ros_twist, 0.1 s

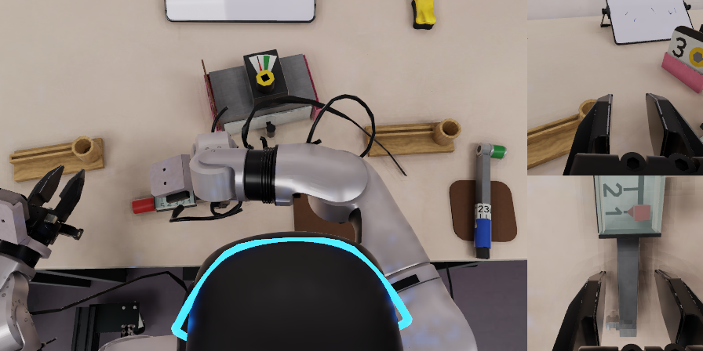R 241 82 18, -3 11 -99, 99 11 -1, 35. L 245 280 130, 92 -32 -21, -32 -95 2, 25. Camera 62 15 671, 30 -1 -95, -4 -100 0

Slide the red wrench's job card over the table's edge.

right_twist: {linear: {x: -0.011, y: 0.003, z: 0.012}, angular: {x: 0.01, y: 0.02, z: 0.01}}
right_gripper: {position: 0.036}
left_twist: {linear: {x: 0.000, y: 0.000, z: 0.000}, angular: {x: 0.00, y: 0.00, z: 0.00}}
left_gripper: {position: 0.026}
